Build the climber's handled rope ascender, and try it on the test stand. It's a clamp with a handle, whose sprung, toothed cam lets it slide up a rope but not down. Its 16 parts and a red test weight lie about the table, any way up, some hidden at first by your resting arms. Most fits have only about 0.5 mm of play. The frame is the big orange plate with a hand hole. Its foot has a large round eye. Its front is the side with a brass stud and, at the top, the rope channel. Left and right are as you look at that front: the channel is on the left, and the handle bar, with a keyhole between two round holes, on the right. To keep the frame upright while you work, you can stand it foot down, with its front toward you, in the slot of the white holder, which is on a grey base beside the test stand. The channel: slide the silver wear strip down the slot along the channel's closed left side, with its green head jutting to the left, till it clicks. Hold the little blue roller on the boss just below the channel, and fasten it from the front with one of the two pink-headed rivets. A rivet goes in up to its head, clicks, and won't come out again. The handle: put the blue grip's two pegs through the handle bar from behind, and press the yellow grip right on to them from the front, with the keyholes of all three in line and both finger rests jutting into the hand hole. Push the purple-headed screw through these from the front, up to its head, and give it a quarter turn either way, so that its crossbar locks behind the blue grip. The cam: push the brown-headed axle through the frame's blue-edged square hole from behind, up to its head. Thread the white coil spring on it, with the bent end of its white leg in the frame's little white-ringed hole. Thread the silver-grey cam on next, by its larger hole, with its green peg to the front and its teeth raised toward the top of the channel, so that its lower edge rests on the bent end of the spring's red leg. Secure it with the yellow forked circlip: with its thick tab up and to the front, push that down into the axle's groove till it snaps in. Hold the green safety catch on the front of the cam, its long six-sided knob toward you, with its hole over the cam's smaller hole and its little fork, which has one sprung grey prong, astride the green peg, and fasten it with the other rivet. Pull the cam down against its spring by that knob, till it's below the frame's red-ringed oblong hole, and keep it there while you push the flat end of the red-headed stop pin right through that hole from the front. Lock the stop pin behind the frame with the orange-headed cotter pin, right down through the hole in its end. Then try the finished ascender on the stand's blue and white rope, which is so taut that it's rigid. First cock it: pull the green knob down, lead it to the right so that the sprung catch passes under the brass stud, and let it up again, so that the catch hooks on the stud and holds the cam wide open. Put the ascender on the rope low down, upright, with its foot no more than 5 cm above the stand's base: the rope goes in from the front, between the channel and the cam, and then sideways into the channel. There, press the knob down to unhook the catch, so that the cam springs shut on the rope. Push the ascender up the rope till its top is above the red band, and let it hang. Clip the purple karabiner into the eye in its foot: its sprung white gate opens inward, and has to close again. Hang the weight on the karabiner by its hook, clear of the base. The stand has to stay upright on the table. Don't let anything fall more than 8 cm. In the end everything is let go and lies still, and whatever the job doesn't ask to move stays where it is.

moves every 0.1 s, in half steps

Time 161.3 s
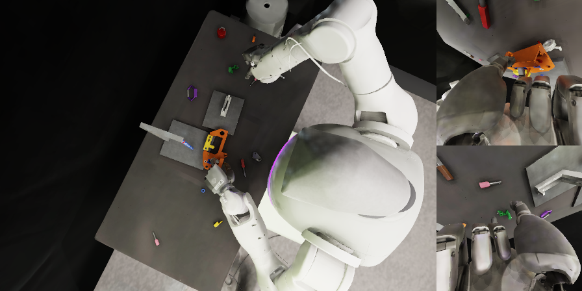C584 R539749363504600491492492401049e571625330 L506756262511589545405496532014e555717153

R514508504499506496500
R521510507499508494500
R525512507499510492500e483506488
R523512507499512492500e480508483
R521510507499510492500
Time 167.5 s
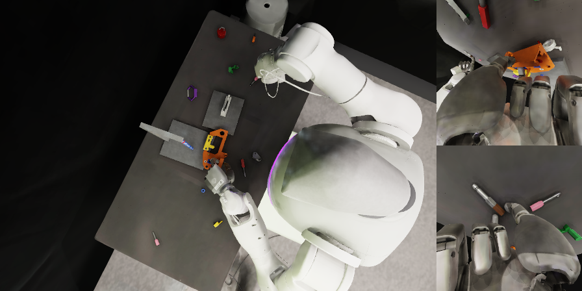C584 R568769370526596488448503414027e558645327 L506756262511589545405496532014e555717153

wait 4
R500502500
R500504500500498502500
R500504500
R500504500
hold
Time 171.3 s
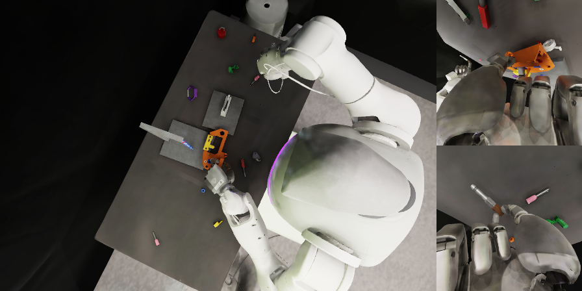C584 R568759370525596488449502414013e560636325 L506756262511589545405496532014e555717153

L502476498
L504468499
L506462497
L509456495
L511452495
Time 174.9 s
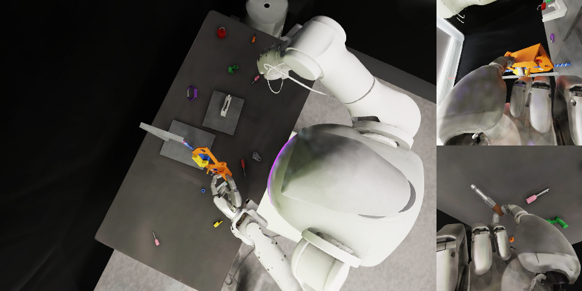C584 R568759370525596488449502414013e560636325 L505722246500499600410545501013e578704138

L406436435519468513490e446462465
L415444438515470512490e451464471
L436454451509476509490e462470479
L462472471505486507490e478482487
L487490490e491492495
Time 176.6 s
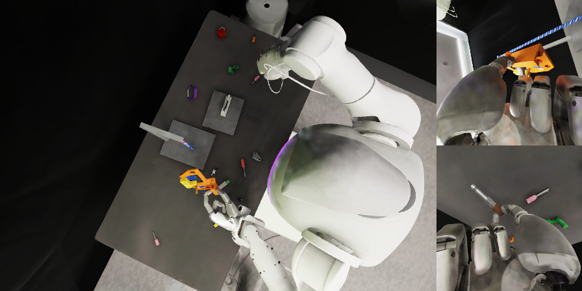C584 R568759370525596488449502414013e560636325 L499724234479498598404520480013e569698134

hold
L508502517503504496490e505512509
L530508562508516489490e516544530
L555508616514532484490e523576557
L573496649514542484490e518588579
L576482645511542489490e512576580
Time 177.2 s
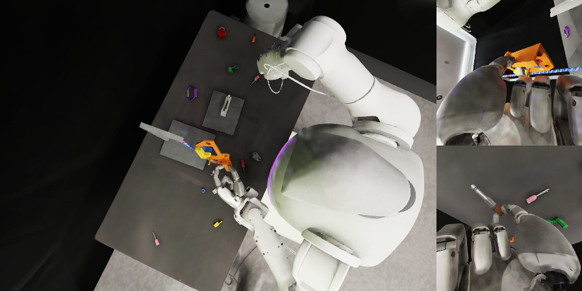C584 R568759370525596488449502414013e560636325 L512725260504490599405531507013e572711144

L555482600507528495490e504550559
L521492537502510498490e501518524
L503498506
hold
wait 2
L499500504
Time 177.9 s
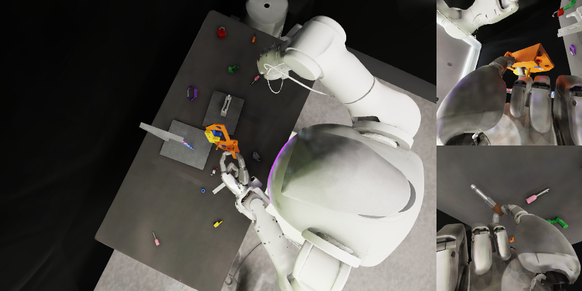C584 R568759370525596488449502414013e560636325 L517723268512488599407532515013e573717151

L501500508
L501500508
L499498506
L499500504
hold
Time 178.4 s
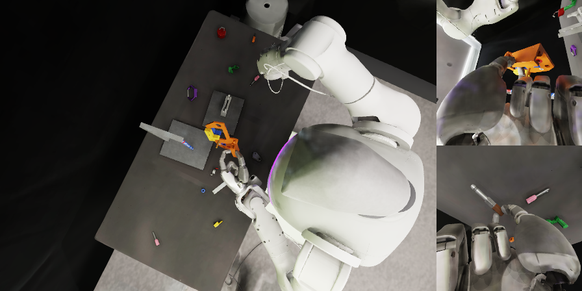C584 R568759370525596488449502414013e560636325 L517723270512488599407532516013e572718152

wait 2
R499500496498502500490e500500500
R498504486496508503490e502498502
R494508471493516509490e505496507
R490512456488522513490e509492509
R485512446484526516490e511492511
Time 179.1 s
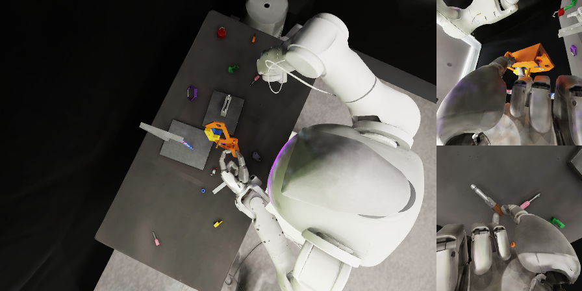C584 R567761362515596478438492422013e562635326 L517723270512488599407532516013e572718152

R478512435479532519490e515490512
R469510427477538523490e516488514
R460504422477542525490e518486515
R452498421475544525490e520486517
R446492420472546527490e522486517
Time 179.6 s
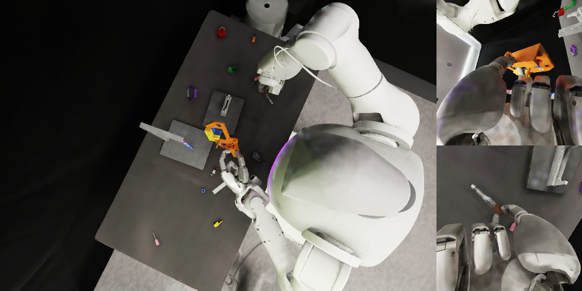C584 R556762341481588457419461456013e566631330 L517723270512488599407532516013e572718152

R440484421472546527490e522486517
R435476427472546527490e524486515
R434470433475548525490e524486515
R435466443475546523490e524488515
R436462451475544521490e522488515
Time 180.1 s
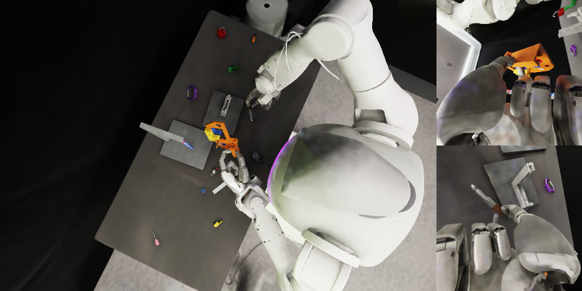C584 R538755322442568454422437506013e572628334 L517723270512488599407532516013e572718152

R441460458477542519490e522490513
R448460465480538517490e521490513
R455462474482534514490e519492511
R462468481484530512490e515494508
R471474488487522508490e511496508
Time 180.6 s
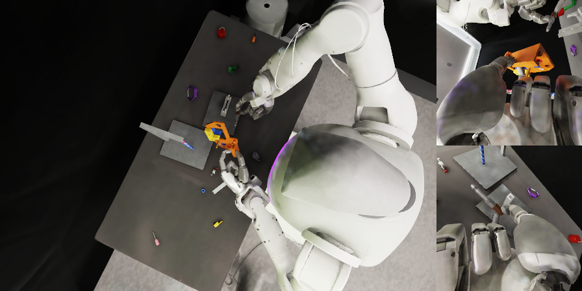C584 R525745314421551467439432540013e577626337 L517723270512488599407532516013e572718152

R479480491491516505490e509496505
R489488494494510503490e506498503
R496496499e502500502
hold
hold
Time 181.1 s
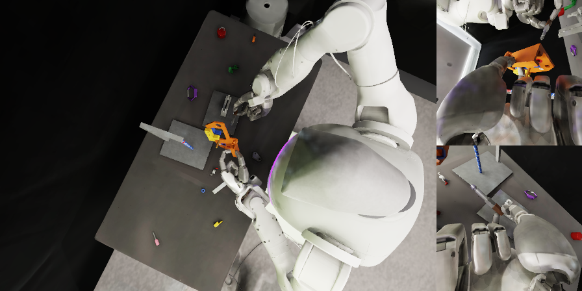C584 R522743313418548469443432547013e578625338 L517723270512488599407532516013e572718152

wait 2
R499498494
R496496485
R494496485
R496496487
R498496488
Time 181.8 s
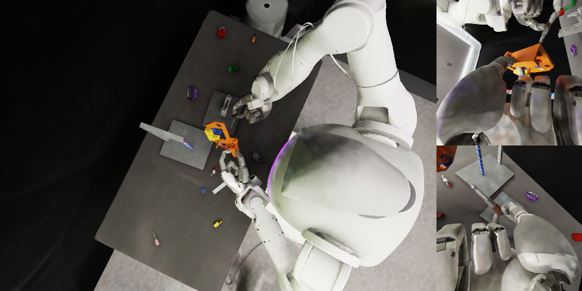C584 R521742310418548469443432547013e578625337 L517723270512488599407532516013e572718152

R497496490
R495496491
R497496492502500500490
R497498492
R497498494
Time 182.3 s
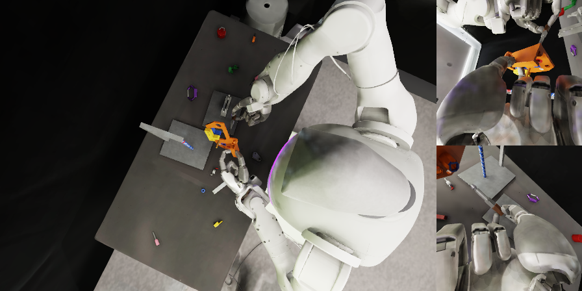C584 R520741307418548470443432546013e577624336 L517723270512488599407532516013e572718152

R499498494
R499498494
R497498494
R497498494
R499498494
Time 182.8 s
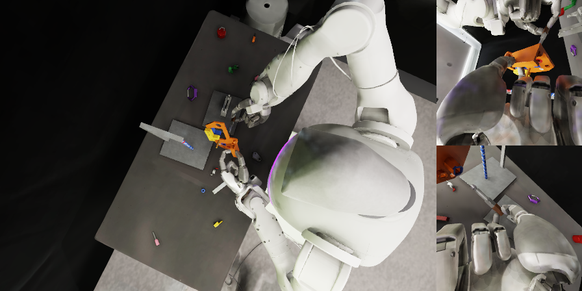C584 R520740305418548470443432546013e577624335 L517723270512488599407532516013e572718152

R499498494
R499498494
R497498494
R497498494
hold
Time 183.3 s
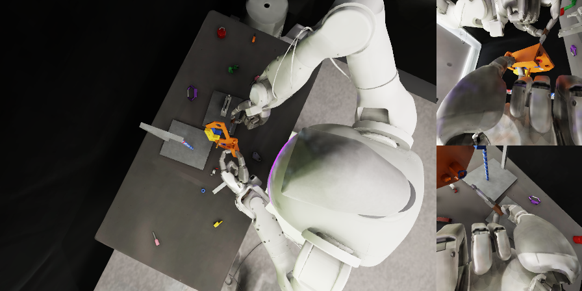C584 R519740304418548470443432546013e576623334 L517723270512488599407532516013e572718152

hold
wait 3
R498500498502502500490
R497498496504502503490
R497498494
R497498494504500501490
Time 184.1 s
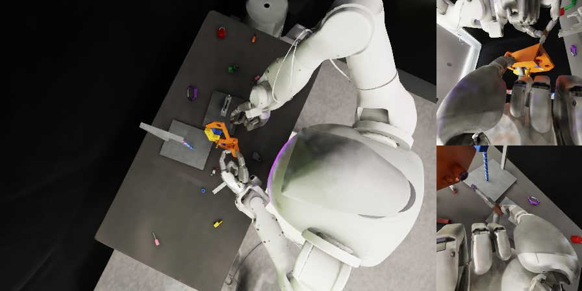C584 R519739303417548472444430545013e576623334 L517723270512488599407532516013e572718152

R497500494
R497500496502502500490
R499500496
R499500494504500503490
R497500494
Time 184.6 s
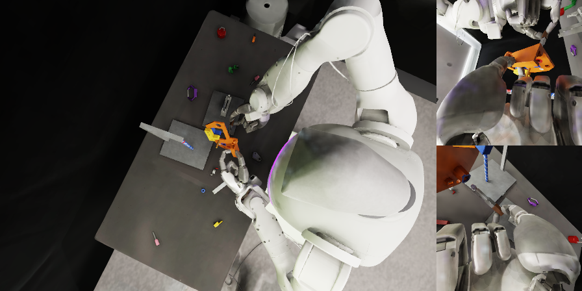C584 R518739302416548474445429544013e575623333 L517723270512488599407532516013e572718152

R495498493504502501490
R497498494
R499500496e505506511
Re506508513
hold
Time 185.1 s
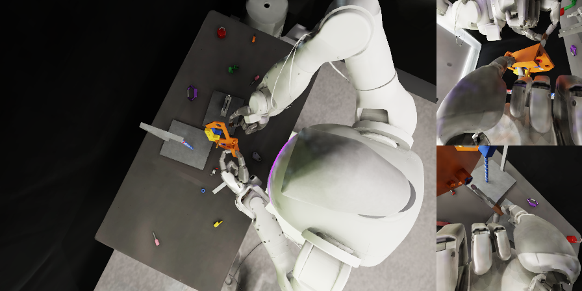C584 R517739300416548475446428543013e574623333 L517723270512488599407532516013e572718152

hold
hold
R498500498502500502490
R497498494
R499498494
R499498496
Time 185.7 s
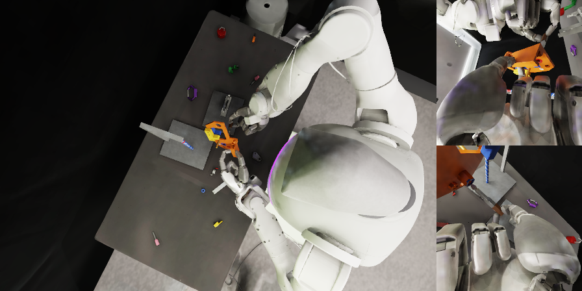C584 R517739299416548476446427543013e574624333 L517723270512488599407532516013e572718152

R497498496500500502490e505508511
R497498496e506508513
R499500496
R499500494500500502490
R499500496
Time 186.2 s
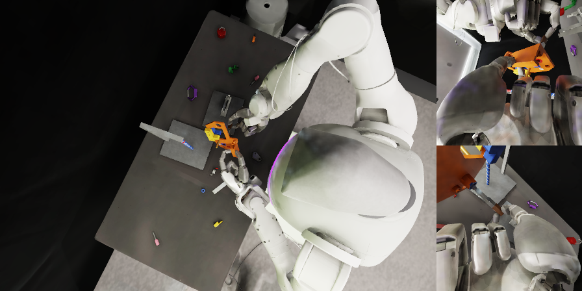C584 R516739298415546476448426543013e575625334 L517723270512488599407532516013e572718152

hold
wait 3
R499498496
R499498494
R499498494
R499498496
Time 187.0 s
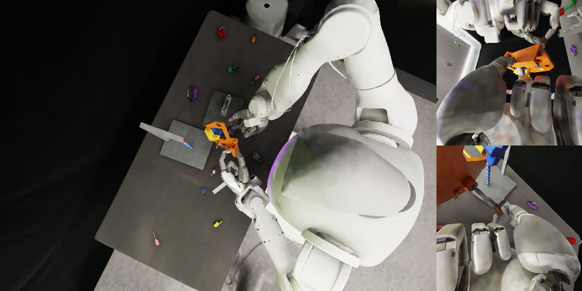C584 R516738297415546476448426543013e574625334 L517723270512488599406532516013e572718152

R500500500
R500500500
hold
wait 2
R500502500498500500490
R502502500496500499490
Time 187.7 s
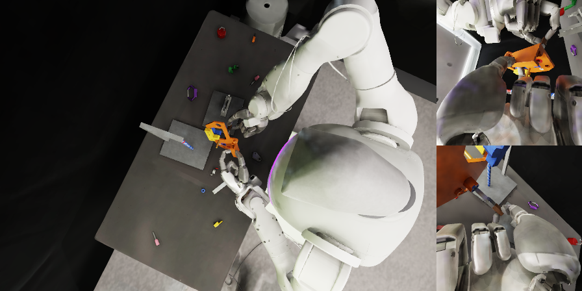C584 R516738297415546475448427543013e574625334 L517723270512488599406532516013e572718152

R502502500496500499490
hold
Re505508511
Re505506509
hold
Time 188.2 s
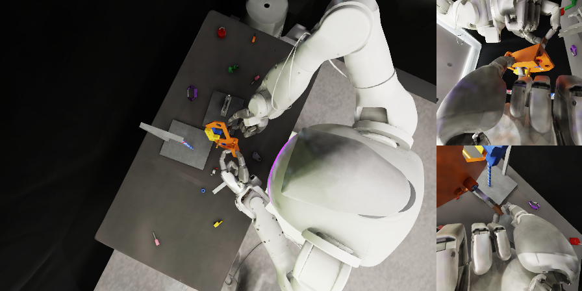C584 R516738297415546475448427545013e575626336 L517723270513488599406532516013e572718152

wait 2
R498500498
R497498496500498500490
R499500494498500500490
R501500494498504500490
hold
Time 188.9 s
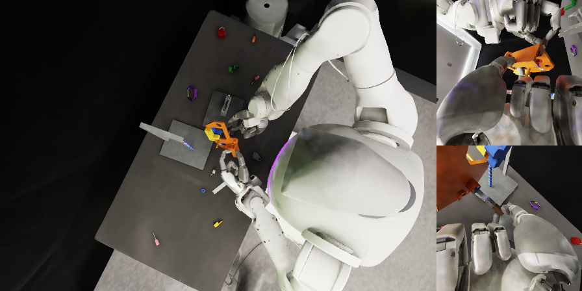C584 R516738296415546475448428546013e575626336 L517723270513488599406532516013e572718152

R498498498502500500490e505506509
R496496497504498499490e505502507
hold
R498498498
R499500496498502502490
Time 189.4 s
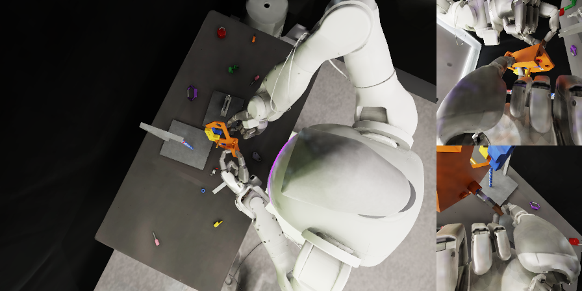C584 R515738295415547475447428544013e575627336 L517723270513488599407532516013e572718152

hold
hold
hold
hold
R498498498500498500490
R497498496502496502490
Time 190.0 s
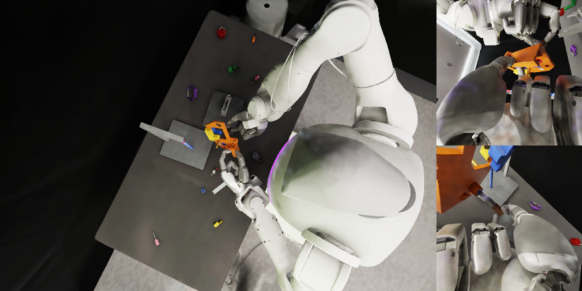C584 R515738295415546475448427545013e575627337 L517723270513488599407532516013e572718152

R499500494500500502490
R501500494496504499490
hold
R498498498502500498490
R499496496506498499490e503504504
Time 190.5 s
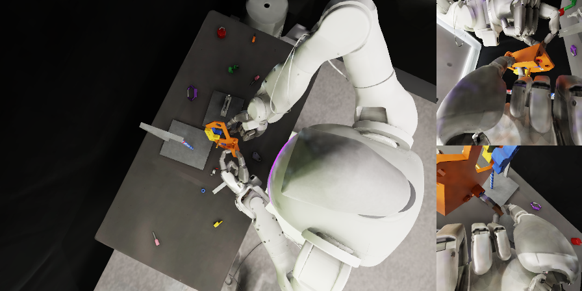C584 R515737294415546475448427545013e575627336 L517723270512488599407532516013e572718152

R498496498e507506511
R498500498498500500490
R499500496
hold
hold
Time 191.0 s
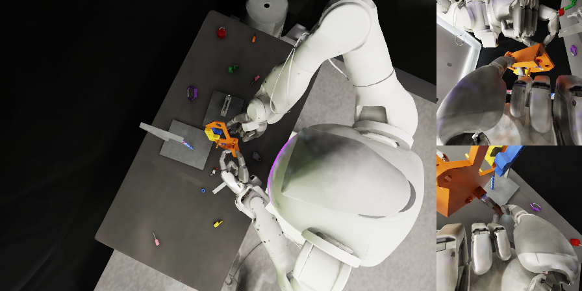C584 R514737293415546475448427545013e576628338 L517723270512488599407532516013e572718152

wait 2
R498500498499500506490
R499500496500500512490
R501502496499502506490
R501502496496504499490
R499498496499500494490
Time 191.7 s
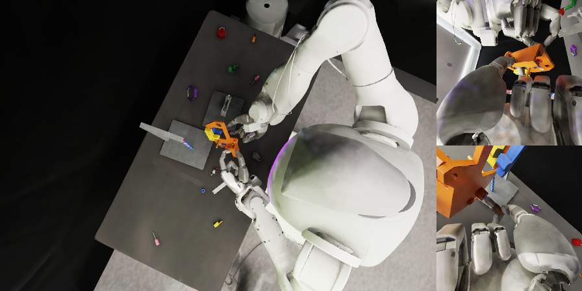C584 R514737292413542476452426546013e576630338 L517723270512488599407532516013e572718152

R498496498501496490490
R498498498497496492490e509504509
R499500496493498493490e512512518
R499500496496498497490
R498498498504498503490
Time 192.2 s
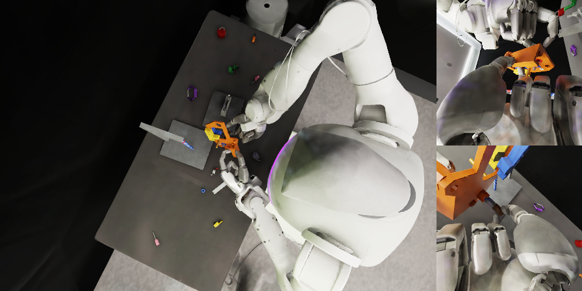C584 R514737291416547473446430547013e577630340 L517723270512488599407532516013e572718152

R498498498503500504490
R501500496501504506490
hold
hold
hold
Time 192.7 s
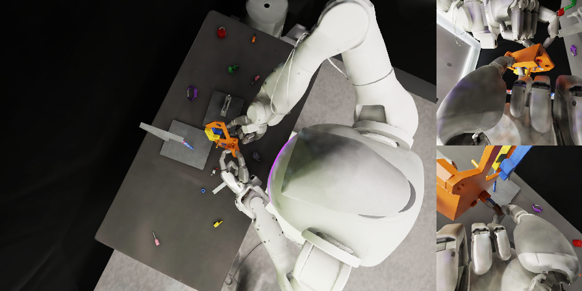C584 R514737290414545475449427546013e576630339 L517723270512488599407532516013e572718152

hold
R498498500501500504490
R496498497503500508490
R499500496501502504490
R501500496498504500490
R499498496499500494490
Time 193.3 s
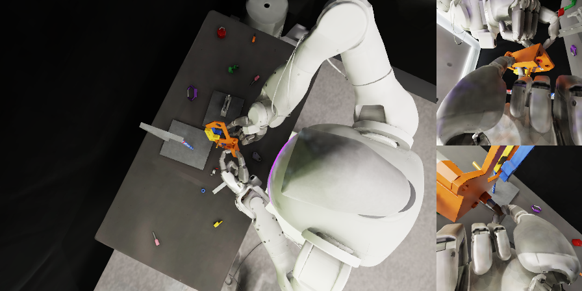C584 R513736290413543476451426547013e576631340 L517723270512488599406532516013e572718152

R499496496501496490490e506500503
R499498496497496492490e509506509
R498500498493498493490
R499500496498500500490
R499498496503500508490
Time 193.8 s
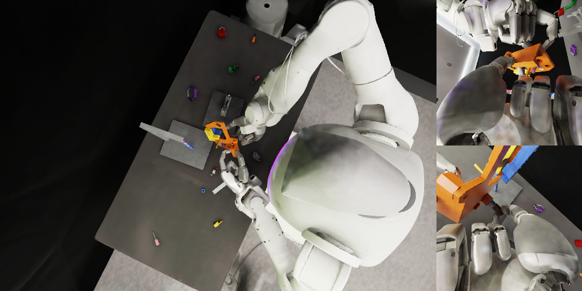C584 R513736289415547474447430547013e577632341 L517723270512488599406532515013e572718152

R500498498503500506490
hold
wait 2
R498500498
R496500497502498502490
R498500498500500502490
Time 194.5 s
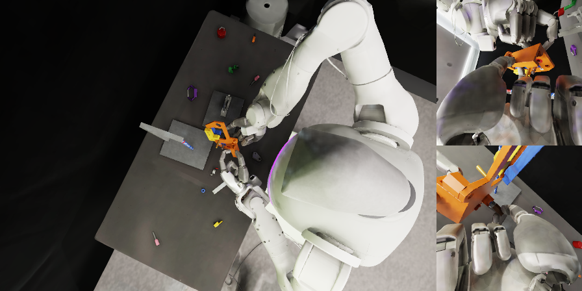C584 R513736289414544475449427545013e576632340 L517723270512488599406532515013e572718152

R501500496498504502490
R499500496500502498490
R498498498503498494490e503506504
R498498498500498498490e507510511
R498500498
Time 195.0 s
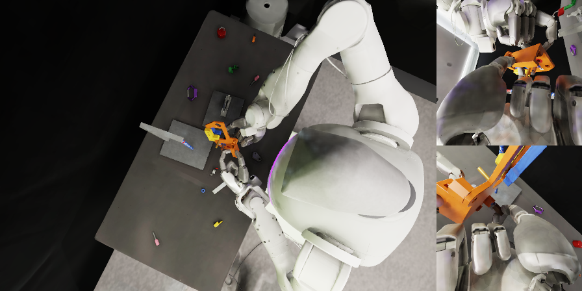C584 R512736288414545475448428546013e577633341 L517723270512488599406532515013e572718152

hold
hold
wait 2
R500498498500500502490
R498498498501498504490
R498498498500500502490
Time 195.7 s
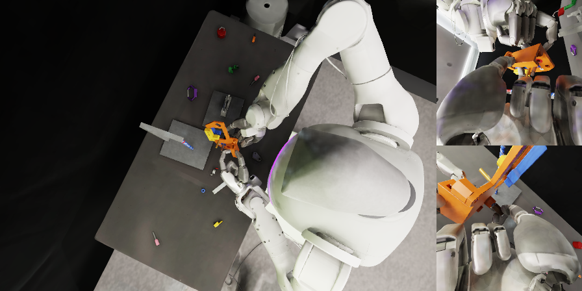C584 R512735287414544475449427545013e577633341 L517723270512488599406532515013e572718152

R501500496498504500490
R499498496500502498490
R498498498503498496490e503506504
R498498498499498496490e507510511
R499500496494500497490
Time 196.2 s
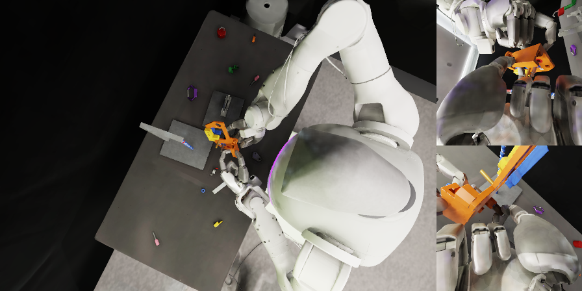C584 R512735287415546475448428546013e577635342 L516723270512488599406532515013e572718152

R499498496498500502490
R499498496
R501498496
R501498496
hold
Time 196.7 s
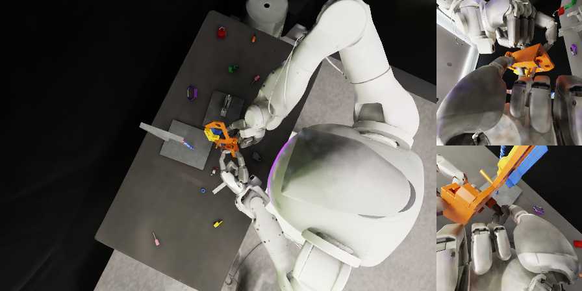C584 R512735287414545475448428546013e577635342 L516723270512488599406532515013e572718152

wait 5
R501498496500498502521
R501498496500498502521
R500498498500500500515
hold
hold
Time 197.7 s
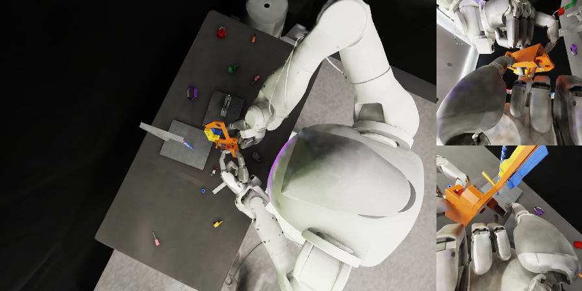C584 R512735286414545475449428546029e577635342 L516723270512488599406532515013e572718152

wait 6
R505500505
R509500511
R508500513
R509500511
R509500509
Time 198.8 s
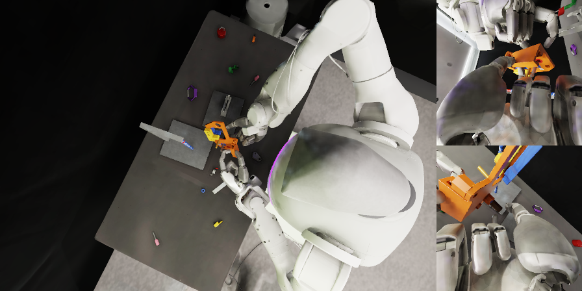C584 R514735289414545475449428546029e579634344 L516723270512488599406532515013e572718152

R509500509
R507500507e515508512
R505500507e513508512
R505500507
R505498507
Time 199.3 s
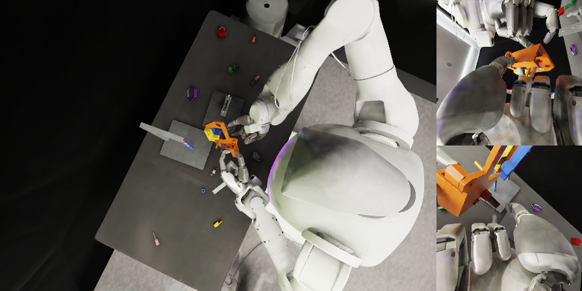C584 R516735291414545475449428546029e582635346 L516723270512488599406532515013e572718152

R505498505
R505500505
R503500504
R503500504
R505500507
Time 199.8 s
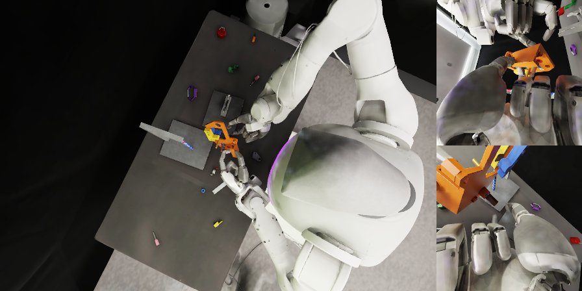C584 R517735292414545475449428546029e584635347 L516723270512488599406532515013e572718152

R505500507
R505500505
R505500505
R503500504
R503500504
